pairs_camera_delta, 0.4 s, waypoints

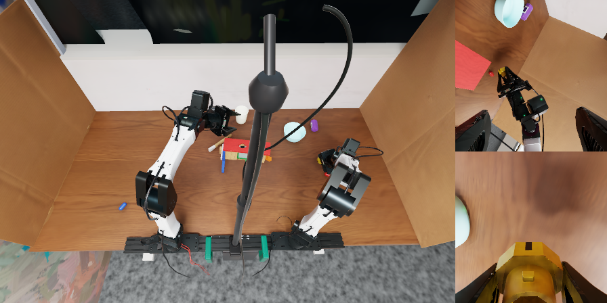R 453 42 1064, -5 -3 100, 33 94 4, 40. L 32 -121 877, 81 -6 58, 23 -88 -41, 57. Camera 995, 1 -55 -84

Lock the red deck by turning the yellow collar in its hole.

R: position x=-102 y=-120 z=-39 rotation rx=+24.9 ry=-13.0 rz=-19.6 grip=-14 | L: position x=+9 y=-5 z=-30 rotation rx=+2.3 ry=+3.8 rz=-0.5 grip=+1
